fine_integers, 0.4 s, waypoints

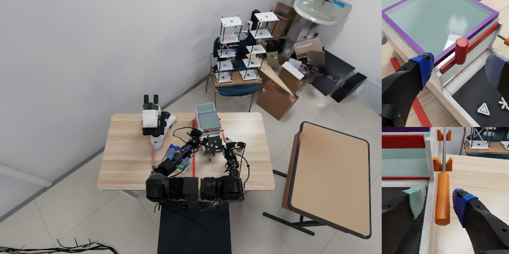R 392 -201 139, 96 18 -21, 18 -98 -1, 28. L 412 -68 199, 77 -54 -34, -57 -82 -1, 52. Camera -167 -11 1354, 47 2 -88, 1 -100 -2
39157,-20118,13916,-23446,-2095,-18948,2831,41151,-6836,19875,22186,-7053,15565,5248

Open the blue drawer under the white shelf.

30434,-19192,13506,-24843,-2193,-17200,3488,36056,-3685,21769,21803,-8285,14560,9124
